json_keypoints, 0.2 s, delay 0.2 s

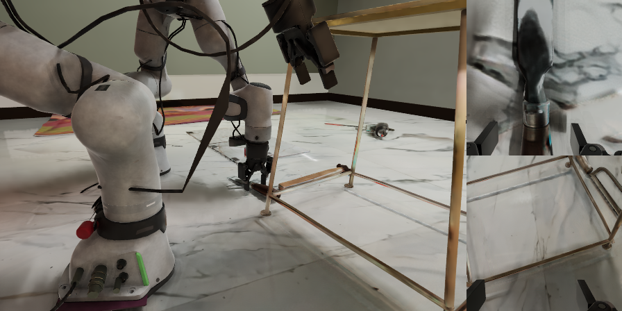R 352 -358 395, 47 2 -88, 0 -100 -3, 88. L 361 33 18, -1 2 -100, 92 38 0, 73. Camera 82 -837 431, 21 93 -31, 97 -22 0
{"right": {"points": [294.7, -360.6, 500.5, 351.3, -303.5, 396.2, 351.7, -411.9, 393.5]}, "left": {"points": [363.0, 30.5, 138.4, 404.3, 50.9, 18.3, 318.7, 15.6, 18.6]}}

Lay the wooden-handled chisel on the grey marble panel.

{"left": {"points": [364.4, 30.4, 136.1, 407.1, 48.2, 16.2, 321.8, 13.2, 16.1]}}
